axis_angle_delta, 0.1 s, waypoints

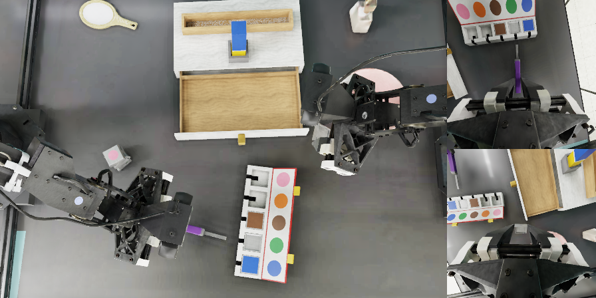R 40 -144 102, 11 41 -91, 97 -22 1, 31. L -121 111 43, -9 -41 -91, -98 22 0, 14. Camera -164 -9 804, 23 4 -97, 3 -100 -4

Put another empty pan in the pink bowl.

right position: 5.4 -6.2 0.7; rotation: -0.40 0.16 -0.90 10.1; gripper: 2.1
left position: -0.6 -1.2 -1.3; rotation: 0.64 0.27 -0.72 0.3; gripper: 0.0
